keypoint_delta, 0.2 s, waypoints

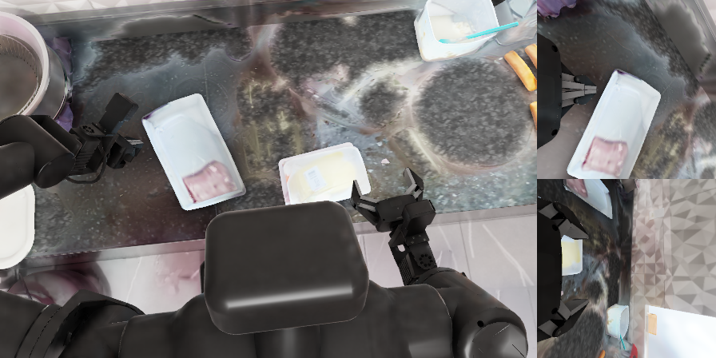R 229 831 181, -22 30 93, 97 0 23, 104. L -321 950 271, 23 92 31, 78 1 -62, 2. Camera 1014, 0 98 20, 100 0 0

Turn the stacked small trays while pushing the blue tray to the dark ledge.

R505498497505523488479518493 L527501478508499498486499509
